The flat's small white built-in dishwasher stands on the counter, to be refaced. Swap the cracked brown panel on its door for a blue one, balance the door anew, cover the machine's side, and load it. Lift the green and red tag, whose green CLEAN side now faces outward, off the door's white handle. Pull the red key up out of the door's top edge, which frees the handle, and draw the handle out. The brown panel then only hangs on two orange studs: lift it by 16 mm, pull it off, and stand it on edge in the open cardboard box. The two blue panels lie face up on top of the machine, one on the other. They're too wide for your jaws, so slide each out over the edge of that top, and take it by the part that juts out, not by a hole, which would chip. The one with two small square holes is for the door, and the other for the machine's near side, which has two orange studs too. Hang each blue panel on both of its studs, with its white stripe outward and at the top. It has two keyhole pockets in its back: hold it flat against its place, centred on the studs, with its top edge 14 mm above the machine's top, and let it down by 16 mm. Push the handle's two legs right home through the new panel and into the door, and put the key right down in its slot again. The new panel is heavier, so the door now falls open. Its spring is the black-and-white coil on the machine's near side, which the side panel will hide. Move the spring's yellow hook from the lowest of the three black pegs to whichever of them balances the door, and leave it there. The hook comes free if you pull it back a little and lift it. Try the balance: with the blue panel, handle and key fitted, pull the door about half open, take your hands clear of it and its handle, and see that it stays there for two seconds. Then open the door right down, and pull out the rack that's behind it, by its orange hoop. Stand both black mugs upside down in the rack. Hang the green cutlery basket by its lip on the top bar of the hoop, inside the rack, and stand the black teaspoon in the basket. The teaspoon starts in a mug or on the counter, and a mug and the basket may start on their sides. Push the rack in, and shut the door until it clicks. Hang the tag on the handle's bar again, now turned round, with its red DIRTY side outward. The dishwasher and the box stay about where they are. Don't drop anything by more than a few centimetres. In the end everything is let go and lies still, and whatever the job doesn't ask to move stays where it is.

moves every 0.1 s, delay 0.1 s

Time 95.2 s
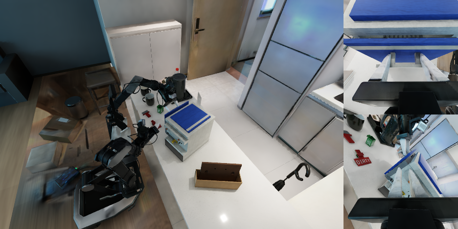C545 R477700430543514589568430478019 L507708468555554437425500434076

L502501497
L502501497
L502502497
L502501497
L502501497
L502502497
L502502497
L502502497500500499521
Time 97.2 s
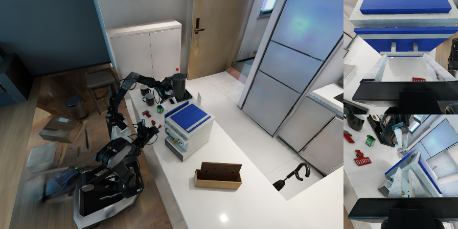C545 R477700430543514589568430478019 L500706477556553437425500434096

L483527519509495509460
L486524513508496508468
L484524513509497508487
L482525515510497509500
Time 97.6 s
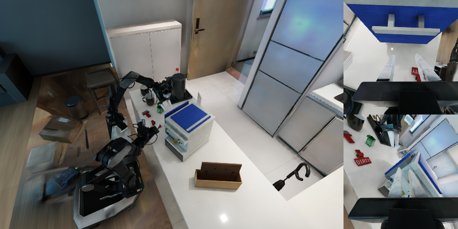C545 R477700430543514589568430478019 L494717483553566446428500430053

L483522513508497508500
L482522513509498508500
L478523515511498509500
L480519513509498508500
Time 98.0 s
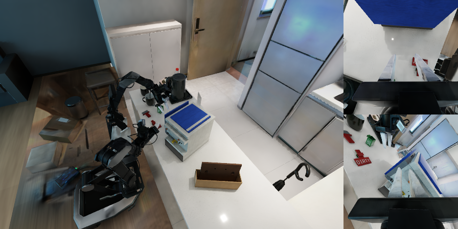C545 R477700430543514589568430478019 L487727488545578457431501428051

L478518513509499509500
L476519515510500510500
L478516513508500508500
L477515513509500508500
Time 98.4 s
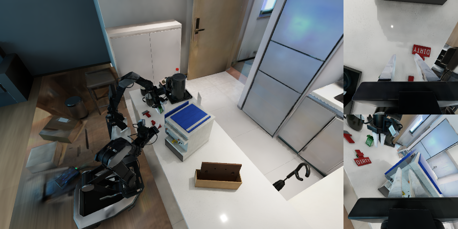C545 R477700430543514589568430478019 L478736493535588469431502428051

L473516515511501509500
L476513512509501508500
L475512512508501509500
L472512515510502510500
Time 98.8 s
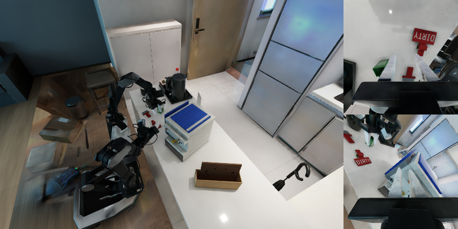C545 R477700430543514589568430478019 L469742498524595481430503428051

L475509512508502508500
L475508512508502508500
L475506513509502508500
L476506511508502508500
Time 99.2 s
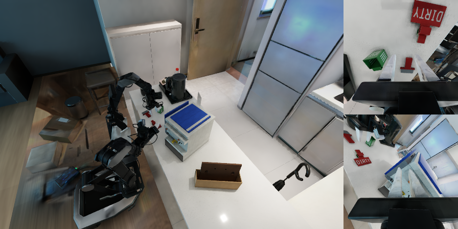C545 R477700430543514589568430478019 L459747504511599492428503431051

L485503506504502505500
L488501505503502504500
L488500507504502504500
L487501507504502504500
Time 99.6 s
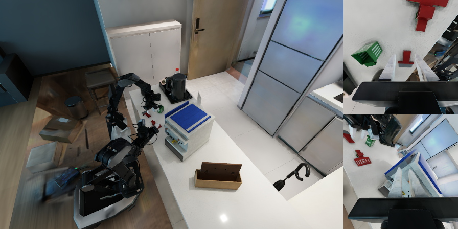C545 R477700430543514589568430478019 L453749506503600499426501433051

L490500505503501503500
L492500504503501502500
L493499504503501502500
L492499504502501502500
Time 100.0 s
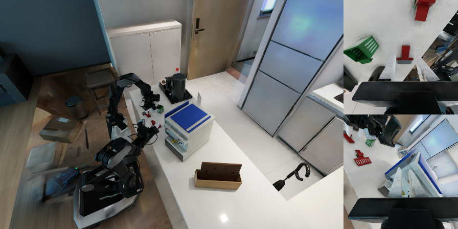C545 R477700430543514589568430478019 L449750508498600504425501434051

L493499504502501502500
L493499504
L496499502
L499498501
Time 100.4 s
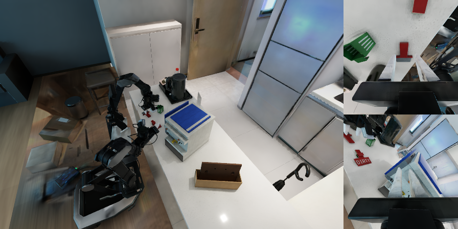C545 R477700430543514589568430478019 L446750509495600506424500435051

L501498501
L501498502
L501498502
L501498501
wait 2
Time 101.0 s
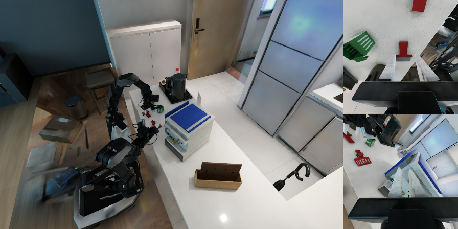C545 R477700430543514589568430478019 L446750509495600506424500435051

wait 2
L500509501
L500518501501500501500
L498522502
L498521502
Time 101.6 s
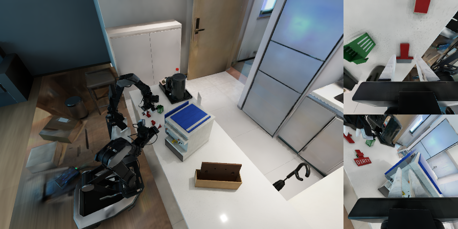C545 R477700430543514589568430478019 L447753510496600507424502435051

L498517502
L499510502
L498509501
L499509501
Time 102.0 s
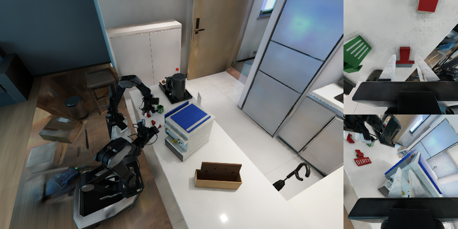C545 R477700430543514589568430478019 L446758510496600507424501436051

L499510501
L499510502
L499510502
L498509502
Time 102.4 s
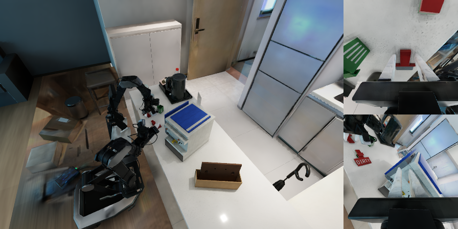C545 R477700430543514589568430478019 L447761510496600507424501436051

L498506501500499501460
L499503501500499501460
L500502501500499501463
L500502501500500501473
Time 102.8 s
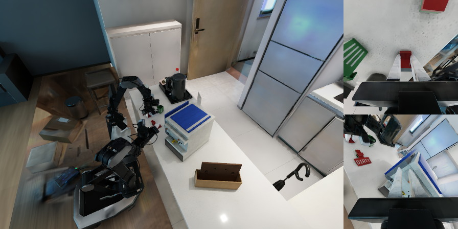C545 R477700430543514589568430478019 L446763510495600507424501435028

L499502501500500501473
L499502501500499501473
L500502501
L500502501
L499502501
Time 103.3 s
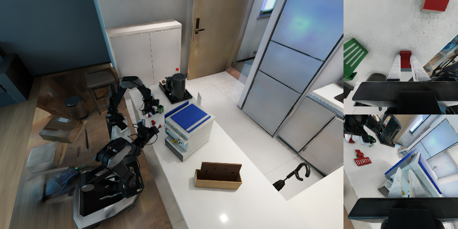C545 R477700430543514589568430478019 L446763510495600507424501435028

hold
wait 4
L504480497500500498490
L508458494499501497490
L521455486497501491490
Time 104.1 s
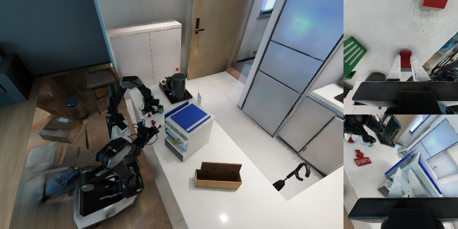C545 R477700430543514589568430478019 L446760510493600507424499435028

L531464478495502486490
L530475474494502486490
L518484483496502491490
L523478478494502489490
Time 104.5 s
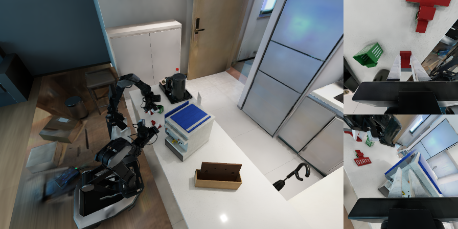C545 R477700430543514589568430478019 L455749505506600502425506435028

L531470470490501485490
L536461464487501482490
L534458466486501482490
L530455469486501483490
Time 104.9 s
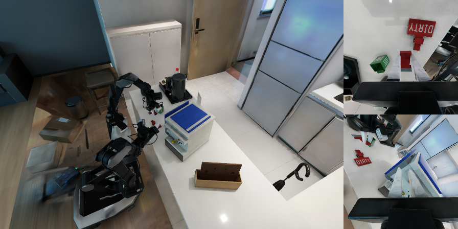C545 R477700430543514589568430478019 L466740495522597489426509433028

L528453470485501484490
L525451473484501485490
L523450476484501485490
L520448481484500486490
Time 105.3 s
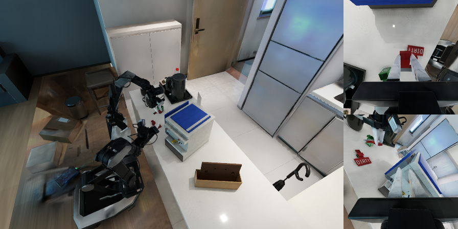C545 R477700430543514589568430478019 L476726485539587469428508431028

L519446484483500486490
L518445487483500486490
L517445491484500486490
L517445493484500486490
